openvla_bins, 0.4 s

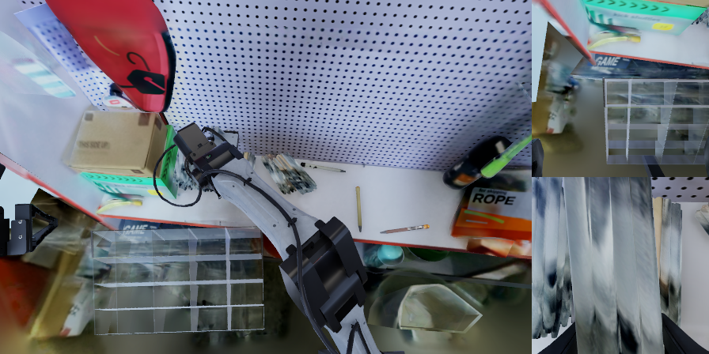R -102 -11 695, -1 -2 100, 100 7 1, 43. L -396 77 424, -1 4 100, 100 -5 1, 98. Camera 706, 0 -48 -88

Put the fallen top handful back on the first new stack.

112 129 136 125 133 137 0 128 128 128 128 128 128 255
